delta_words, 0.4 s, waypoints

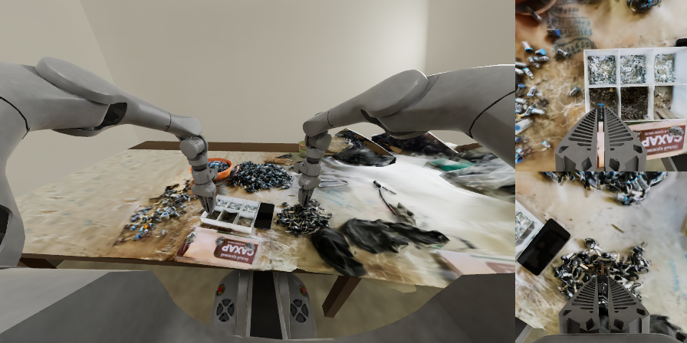R 240 510 566, 0 100 0, 88 0 48, 20. L -235 521 523, 0 100 1, 96 0 -27, 12. Base. Camera 588, 0 50 87, 100 0 0

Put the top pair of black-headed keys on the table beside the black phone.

R left 99 up 1 near 110 ccw 13 close 5 L right 33 up 6 near 116 cw 4 tipleft 1 close 5 B500500500
